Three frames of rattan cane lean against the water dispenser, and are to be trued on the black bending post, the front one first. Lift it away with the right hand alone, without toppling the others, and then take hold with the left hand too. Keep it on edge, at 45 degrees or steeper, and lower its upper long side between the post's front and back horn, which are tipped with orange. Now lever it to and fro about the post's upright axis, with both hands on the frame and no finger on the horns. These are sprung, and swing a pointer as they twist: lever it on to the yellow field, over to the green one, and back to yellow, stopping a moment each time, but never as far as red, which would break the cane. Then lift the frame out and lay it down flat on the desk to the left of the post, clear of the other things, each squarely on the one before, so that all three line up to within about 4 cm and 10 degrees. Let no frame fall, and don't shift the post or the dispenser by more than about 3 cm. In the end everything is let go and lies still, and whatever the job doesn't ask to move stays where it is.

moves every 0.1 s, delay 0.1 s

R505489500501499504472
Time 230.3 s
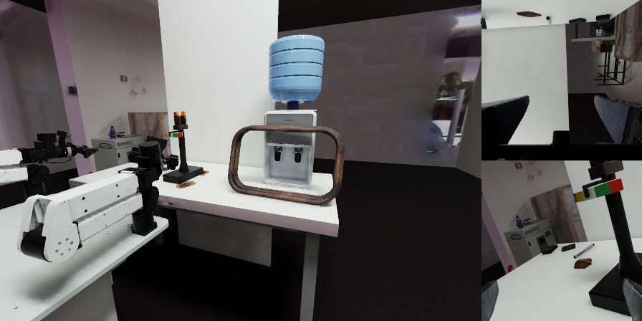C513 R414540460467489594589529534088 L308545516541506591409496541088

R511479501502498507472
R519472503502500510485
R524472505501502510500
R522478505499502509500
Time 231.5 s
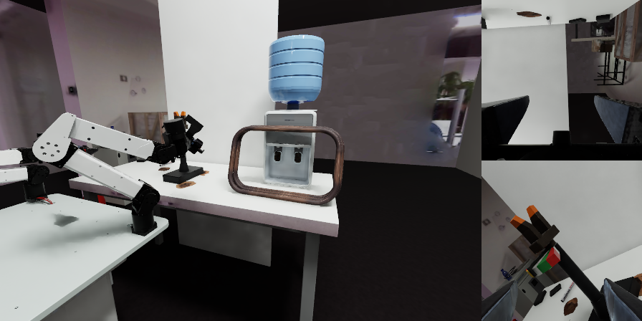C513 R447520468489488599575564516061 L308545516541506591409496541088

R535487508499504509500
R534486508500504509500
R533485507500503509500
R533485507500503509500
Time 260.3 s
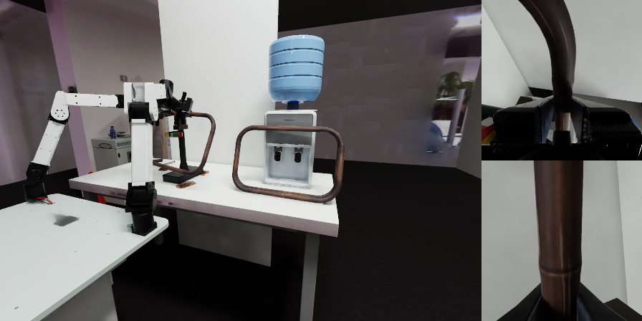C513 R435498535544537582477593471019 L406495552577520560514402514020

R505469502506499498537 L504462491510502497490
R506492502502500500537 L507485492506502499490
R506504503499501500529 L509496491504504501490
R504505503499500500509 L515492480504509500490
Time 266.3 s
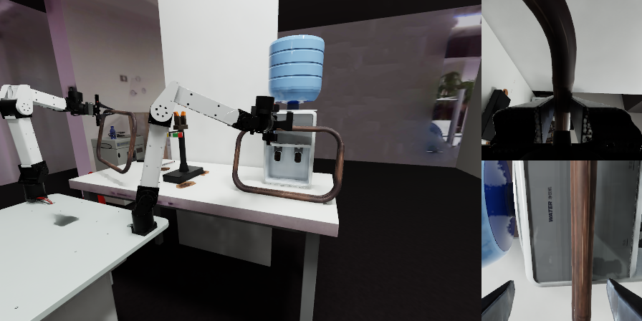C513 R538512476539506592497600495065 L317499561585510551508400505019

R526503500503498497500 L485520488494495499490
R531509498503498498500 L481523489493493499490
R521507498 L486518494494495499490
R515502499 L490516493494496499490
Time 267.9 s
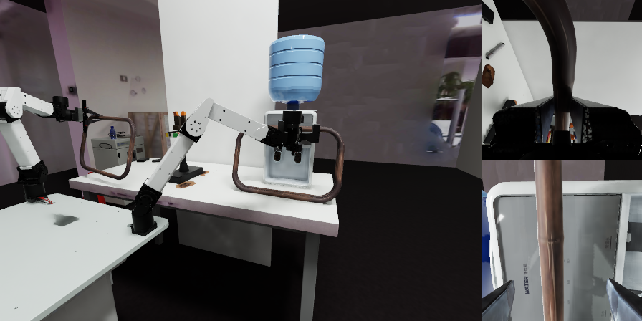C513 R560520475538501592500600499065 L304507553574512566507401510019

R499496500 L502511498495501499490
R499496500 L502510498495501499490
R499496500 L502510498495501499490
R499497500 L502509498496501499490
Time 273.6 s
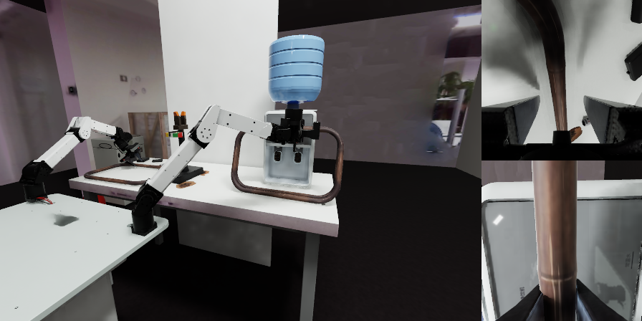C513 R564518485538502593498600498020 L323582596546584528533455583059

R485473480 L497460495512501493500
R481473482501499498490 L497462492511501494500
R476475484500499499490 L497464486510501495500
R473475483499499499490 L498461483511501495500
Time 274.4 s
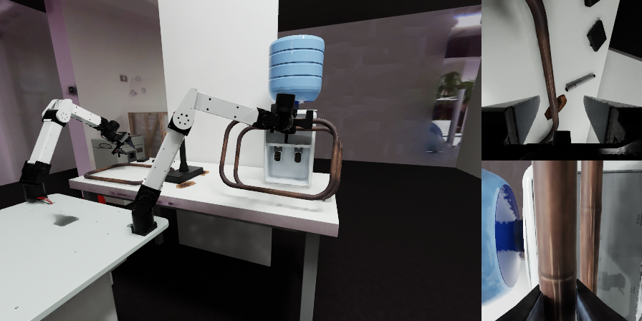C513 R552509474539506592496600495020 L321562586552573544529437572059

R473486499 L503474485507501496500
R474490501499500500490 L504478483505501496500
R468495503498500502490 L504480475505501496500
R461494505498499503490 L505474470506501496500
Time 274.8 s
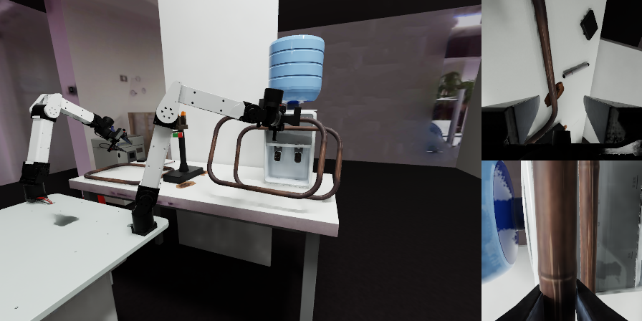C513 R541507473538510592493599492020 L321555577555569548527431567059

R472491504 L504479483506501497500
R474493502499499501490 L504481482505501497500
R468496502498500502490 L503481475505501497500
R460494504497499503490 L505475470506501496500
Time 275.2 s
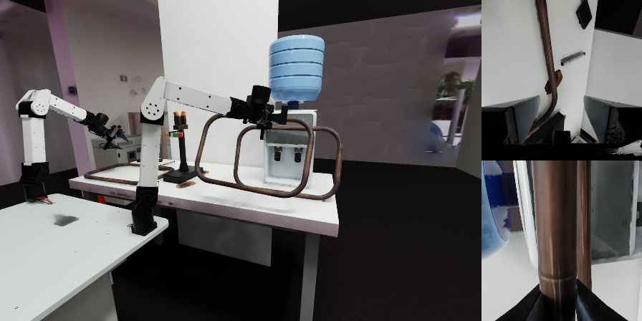C513 R529507475537514592490599489020 L322548567557565551527427563059

R472492505 L504481482505501497500
R474494503499500501490 L504483482504500497500
R470497503498501502490 L503481475505500497500
R462494505498500503490 L504475470507501496500
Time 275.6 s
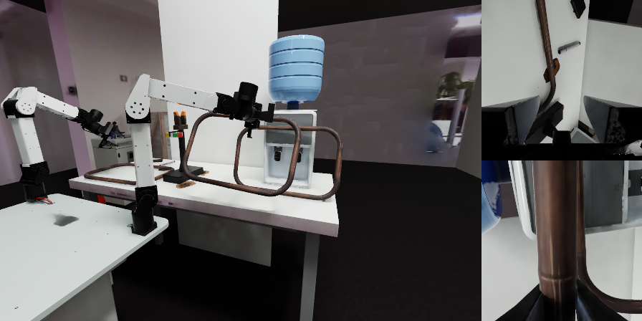C513 R518506476537519591487598485020 L323542557559560553526423558059

R474493504 L502483483505500498500
R475495504500500502490 L502484484504499498500
R470496506499501502490 L502482477505499498500
R462493508499500503490 L502476471506499497500
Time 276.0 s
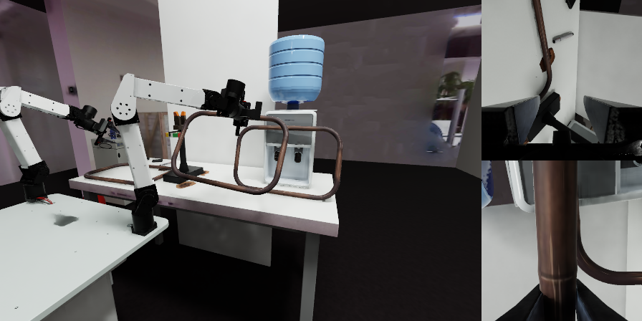C513 R505506478537524590484597481020 L325534546562554557524418552059

R462490509500500502490 L503474472507499497500
R464492509499502503490 L504475474507498497500
R465493510499502503490 L504475476508498497500
R466492511 L507473478509498497500
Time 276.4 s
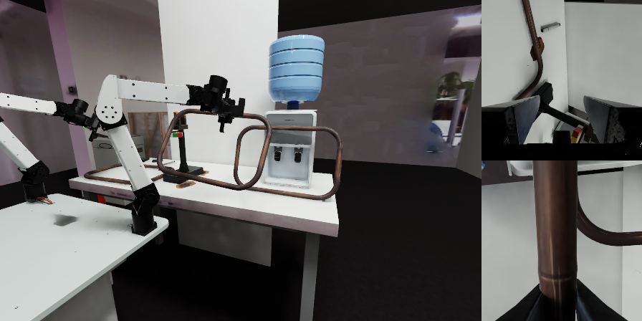C513 R490503482536527589483596478020 L327524535563546562522412543059

R467491512 L510471480509499496500
R467490513501502501490 L511470481510498496500
R481492508502502501490 L506480490507498497500
R482492509502503501490 L508479493507498497500
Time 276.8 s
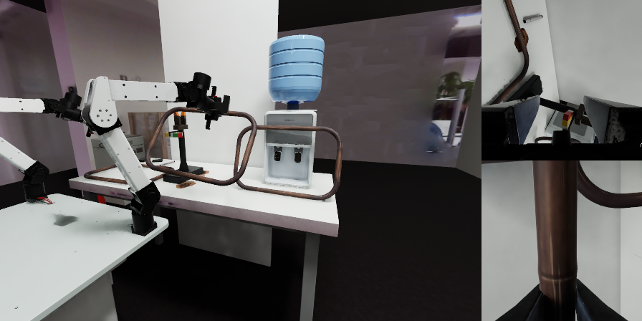C513 R477501486536529589482596477020 L331515526565536566519407532059

R477490513502503500490 L514474490509499496500
R468487517503501500490 L518466487511500494500
R479487511504501500490 L511471493509499495500
R481487511504502501490 L512472494509499495500
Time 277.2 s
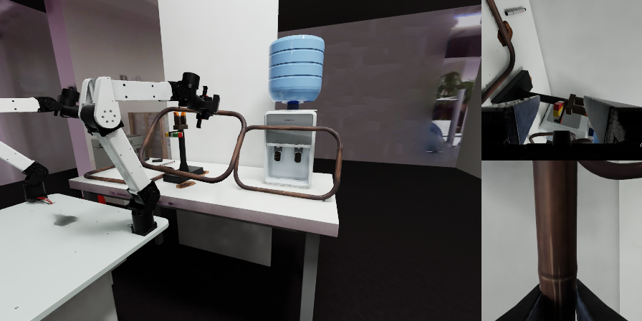C513 R469501491537530588482595475020 L337508522567529568517404524059

R477486516504502501490 L517469491510500494500
R471486520504501501490 L521463490511500493500
R480489515503501501490 L515470494509499494500
R482490515503502501490 L517474496508499495500
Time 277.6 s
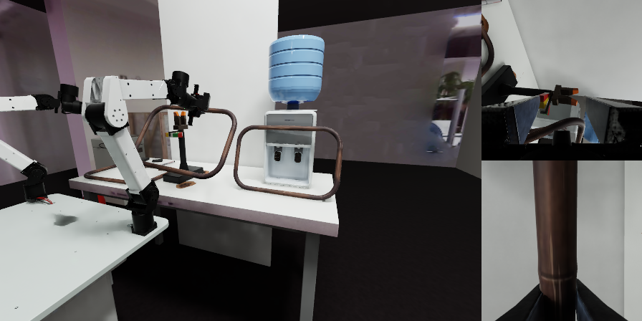C513 R458498497537529588482595476020 L345498517570518569513402512059

R478489519503502501490 L524473495508501495500
R472489523504502501490 L528469493509502494500
R481490516504502501490 L519475496507500494500
R482490517504502501490 L521480501506499495500
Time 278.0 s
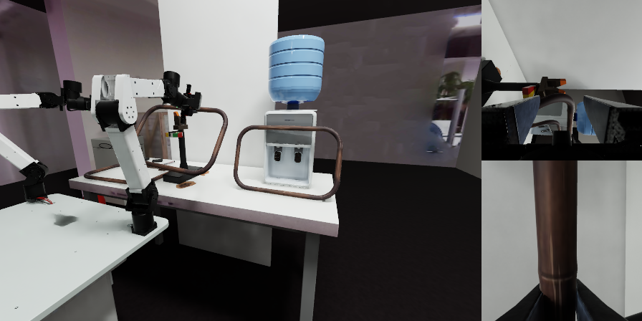C513 R449498504538530588483595475020 L354493515573511567511401504059

R479488521504503501490 L529483503505500496500
R473489525504502502490 L535483503505501495500
R482491516504501502490 L522484503504500495500
R486490514504501502490 L518487506502499496500
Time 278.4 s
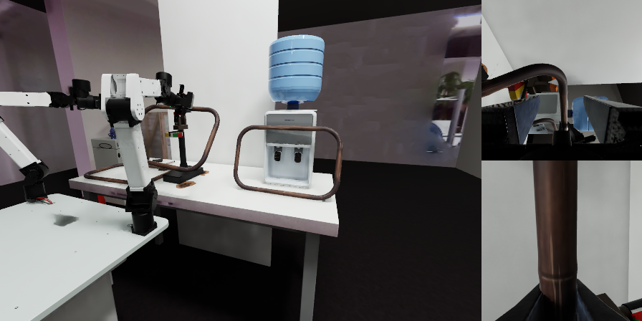C513 R440497511538530587483595475020 L365490515575507566509400500059

R483488517504501501490 L521489509502498497500
R476489522505500502490 L526492510501499497500
R475491521504499502490 L525493510501499497500
R486491513504500502490 L515490507501499496500
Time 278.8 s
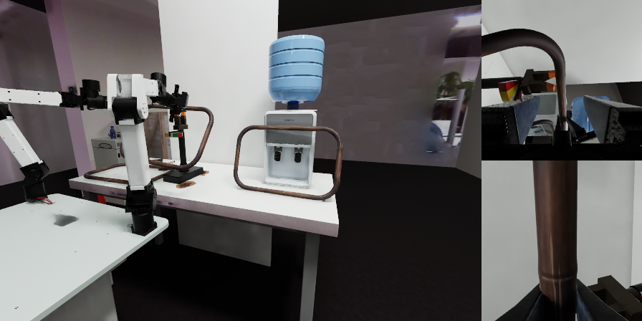C513 R432496518537530588483595475020 L374490518575506566509400499059

R497490504504501502490 L513491507501499497500
R502490500504502502490 L515492508501499497500
R502491500504502502490 L516494508501499497500
R501492500504501502490 L513494506501499497500
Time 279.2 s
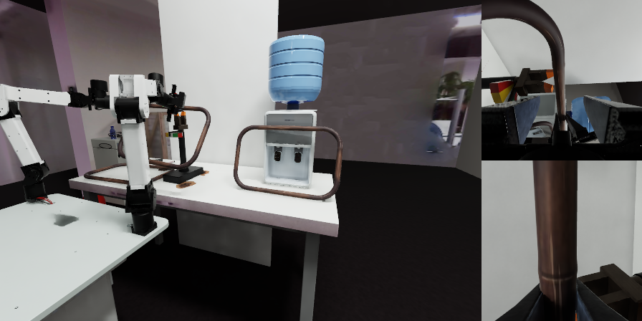C513 R429496520537529588483595475020 L381490520575506566509400499059

R501492501504501502490 L510491505501499497500
R501493501503501501490 L507491505501499497500
R501493500 L506492505501499497500
R500497500 L506492504501499497500
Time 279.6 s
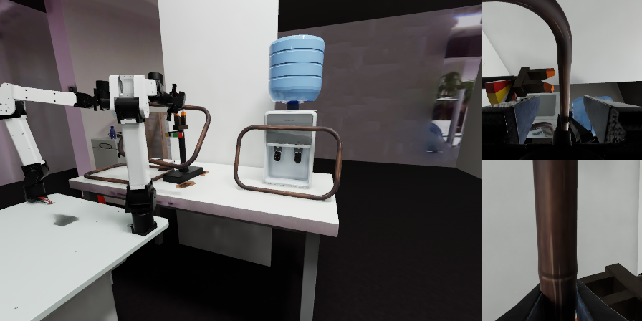C513 R429494520537528588482596477020 L385491522575507565509400499059

L507492504501499497500
L507492504501499497500
L504492503501499497500
L501491502501498497500
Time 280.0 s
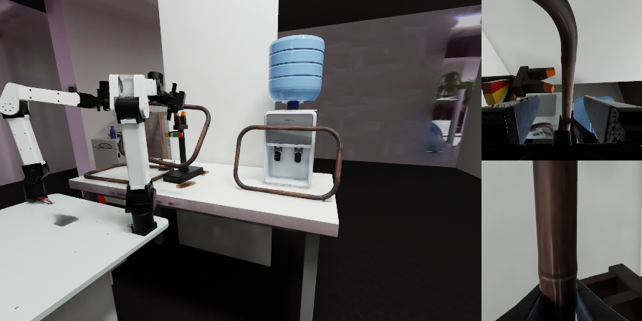C513 R429494520538527588482596478020 L388491523575507565510400499059

L499490502501498497500
L499491502501499497500
L499493502
L499493502
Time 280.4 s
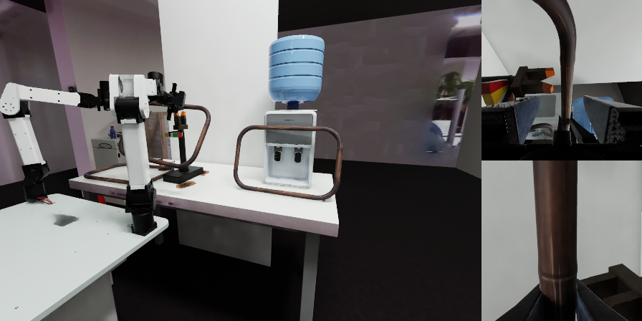C513 R429494520538527588482596478020 L388491523575506566509400499059

L499494501
L499496501
L500498501
hold
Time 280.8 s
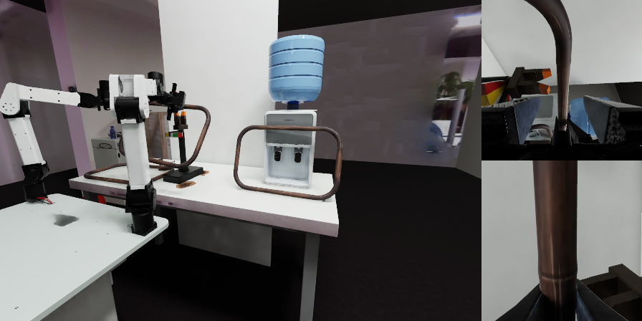C513 R429494520538527588482596478020 L387489523575504566507400498059

hold
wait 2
L512500510498499501496
L523501519495499502500
L518505515495499503500
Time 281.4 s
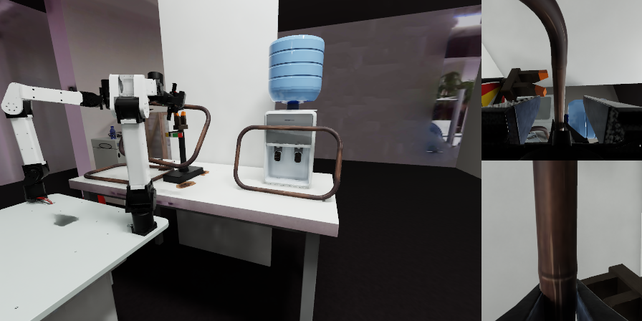C513 R429494520538527588482596478020 L390488526574504567507400499057

L515506511497500503500
L517501512
L516502512
L513504509
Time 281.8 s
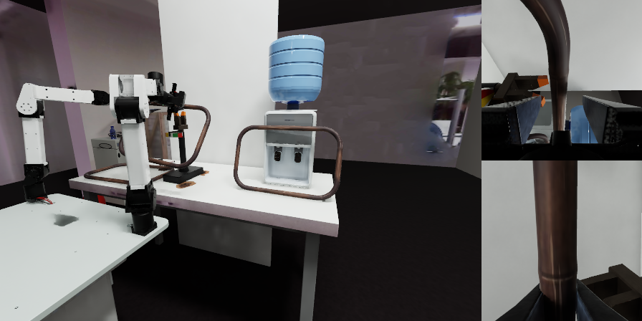C513 R429494520538527588482596478020 L397489533573508568509400503056

L507502503499501501460
L503501500499501500460
L501501498500501500460
L501500498500501500477
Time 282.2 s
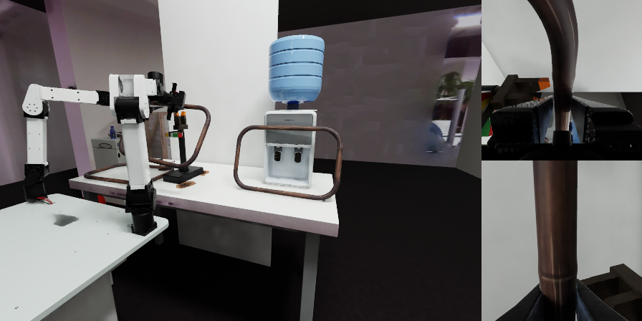C513 R430494520538527588481596479020 L399490534573509568509401503021

L501500498500501500480
L501500498500501500480
L501499498500501500480
R502503507498499500490 L504501504499502501490
R504505514497498500490 L508503509498503502490
R508506522496498501490 L512505518497503502490
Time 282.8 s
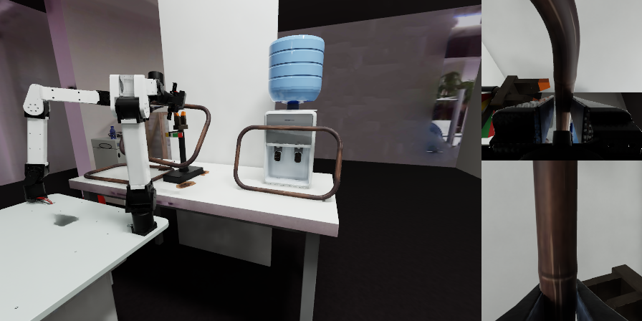C513 R430494523538528588481596478020 L400490537573510568510401504021

R511506526496499501490 L515505523497503502490
R513503530 L517500527498502500490
R514499532500500501490 L517495529500501498490
R509498521 L511494518
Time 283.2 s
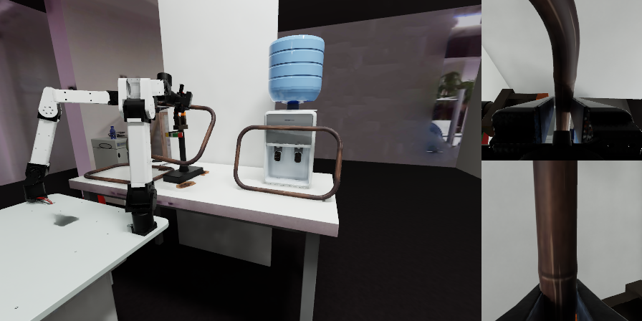C513 R435494533538530587480595476020 L404490547573512568511401506021

R504511509 L506507507
R501521503 L503516500
R500527503 L503523500499502499490
R498525501 L501521498
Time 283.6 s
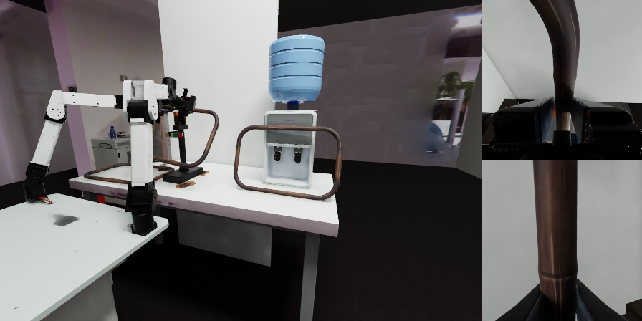C513 R437502537538532587479594474020 L407498551572514568512401508021

R499522499501500500490 L502519496500502498490
R500522499500501500490 L502519495500503498490
R503524495499504501490 L505520493499507499490
R506529492498508501490 L507524492498511501490
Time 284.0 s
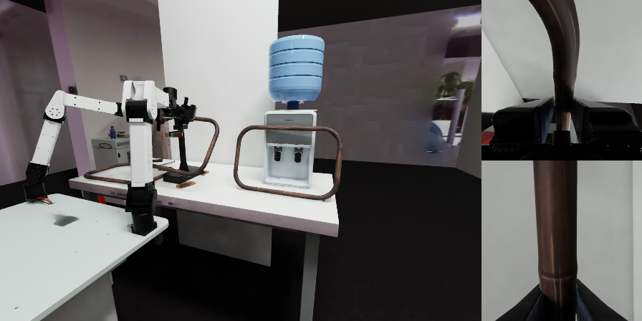C513 R437510536539532586480595474020 L407506551573513567511401508021

R502523490497513502490 L509518494498516502490
R500514487498517501490 L509509498499519501490
R499505485499520500490 L509500498501521500490
R498503485499520500490 L509498498501521500490
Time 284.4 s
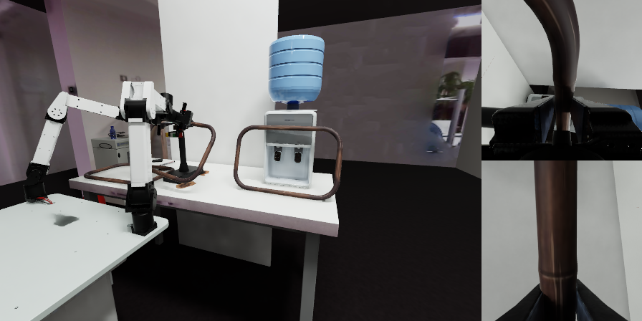C513 R436516533551534579475594476020 L408512551583516554514401507020

R498504485498520500490 L509498499500521501490
R497504485498520500490 L510499498500520501490
R497505484498519500490 L510499498501520500490
R498505484498518499490 L509499497501518500490
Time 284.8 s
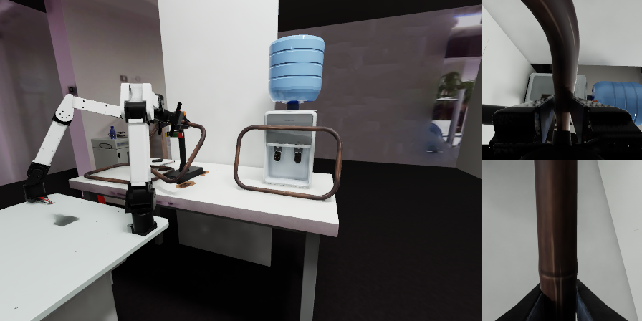C513 R433516528570535563469594483020 L410512553594518529517402504020

R500505486497513499490 L508499496501513499490
R500503491498510499490 L507498497501508499490
R500502494499508499490 L506497499501507499490
R499500496499507498490 L506496500501506499490
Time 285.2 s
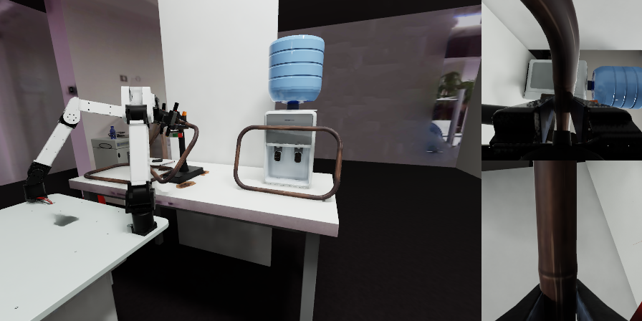C513 R431516526576535554467593486020 L412512553597517517517402502020

R498499498500506498490 L506495501502505498490
R497498499501505499490 L506494503502503498490
R496497501502504500490 L506493503503502498490
R497498501502502500490 L506493503503500498490
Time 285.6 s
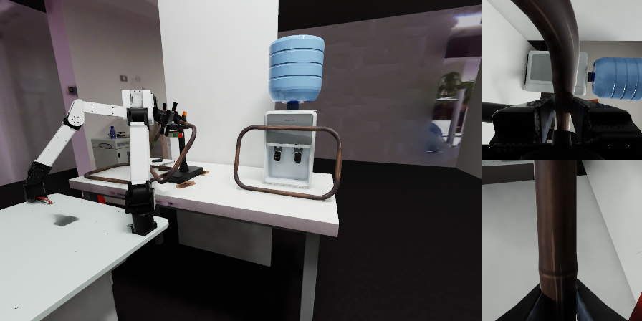C513 R431516526580534549468594487020 L412512553598518509517402503020

R497498501 L505493503504498498490
R497498502 L505492503504497497490
R497498502 L505492503504497497490
R497498502 L505492504504497497490
R497498502 L505492503504497497490
R497498502 L505492503504497497490
R498498502 L505492503504497497490
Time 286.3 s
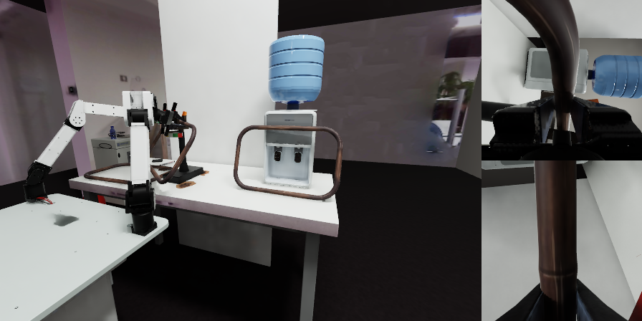C513 R431516526581534548468594487020 L412512553598518508517402503020

R498498502 L505492503504497497490
R498498502 L505492503504497497490
R498498501 L505492503504497497490
R498499501 L505492503504497497490
R498499502 L505492503504497497490
R498499502 L505492503504497498490
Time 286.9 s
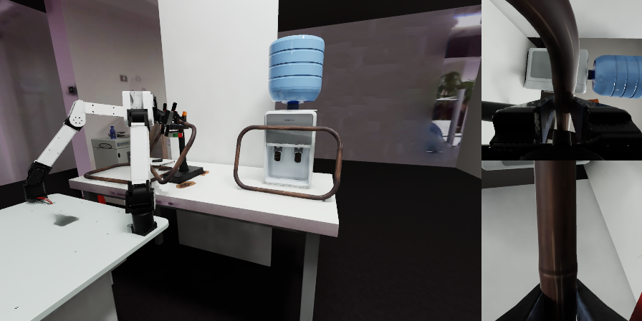C513 R431516526581533548469594488020 L412512553598518508517402503020

R498499501 L505492503504497497490
R497497508502494502490 L503491507504491497490
R496495515503488503490 L500489511504485497490
R498496517502482503490 L497490511503478497490
